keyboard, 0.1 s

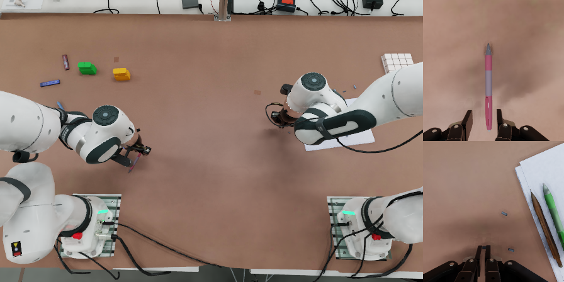R 307 1001 407, 1 100 1, 96 0 -27, 8. L -290 1003 294, 1 100 -1, -90 1 43, 36. Camera 1038, 0 95 32, 100 0 0

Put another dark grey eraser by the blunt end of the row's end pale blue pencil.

R> x8
